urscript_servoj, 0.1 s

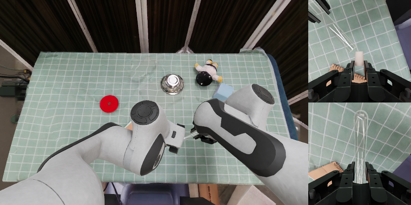R joints 17 -7 -16 -155 25 137 3, 366 -189 130, -14 32 -94, -92 -39 0, 19. L joints -22 -1 -19 -150 -25 151 43, 326 -58 131, -7 -20 -98, -95 31 0, 18. Camera 226 -18 826, 37 1 -93, 3 -100 0
servoj([0.2937, -0.1182, -0.2707, -2.6971, 0.4397, 2.3974, 0.0552]) # right
rq_move(198) # right
servoj([-0.3887, -0.0102, -0.3261, -2.6136, -0.4278, 2.6428, 0.7562]) # left
rq_move(201) # left

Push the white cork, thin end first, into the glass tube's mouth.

rq_move(255) # right
servoj([-0.3901, -0.0053, -0.3281, -2.6106, -0.3551, 2.6522, 0.6692]) # left
rq_move(254) # left
